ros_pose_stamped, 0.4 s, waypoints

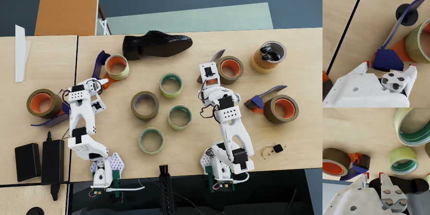R 209 -143 128, 51 5 -86, -15 99 -4, 18. L 277 242 44, 42 9 -90, 37 -93 7, 67. Camera 6 14 696, 26 -3 -96, -5 -100 2
right_pose: {position: {x: 0.2095, y: -0.1428, z: 0.1276}, orientation: {x: -0.078, y: 0.961, z: 0.002, w: 0.264}}
right_gripper: {position: 0.0182}
left_pose: {position: {x: 0.2766, y: 0.2416, z: 0.0438}, orientation: {x: -0.957, y: -0.190, z: -0.219, w: 0.005}}
left_gripper: {position: 0.0668}

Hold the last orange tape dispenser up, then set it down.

right_pose: {position: {x: 0.2066, y: -0.1390, z: 0.1293}, orientation: {x: -0.081, y: 0.960, z: 0.003, w: 0.269}}
right_gripper: {position: 0.0100}
left_pose: {position: {x: 0.2781, y: 0.2386, z: 0.0445}, orientation: {x: -0.956, y: -0.191, z: -0.223, w: 0.005}}
left_gripper: {position: 0.0272}
